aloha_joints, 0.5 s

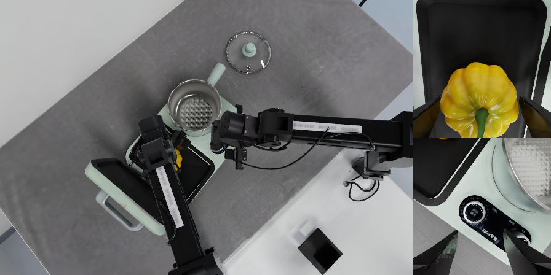R joints 39 112 100 -57 -3 -7, 354 -11 122, 22 22 -95, 72 -69 1, 50. L joints -21 129 121 -77 -2 -33, 429 156 88, 6 2 -100, 23 -97 0, 87. Camera 303 122 909, 12 -12 -99, -66 -75 0
[-0.362, 2.255, 2.109, -1.337, -0.030, -0.580, 0.99, 0.677, 1.961, 1.743, -0.989, -0.059, -0.115, 0.57]

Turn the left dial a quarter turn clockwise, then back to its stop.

[-0.360, 2.255, 2.271, -1.459, -0.023, -0.569, 1.00, 0.685, 1.967, 1.752, -0.997, -0.063, -0.121, 0.56]
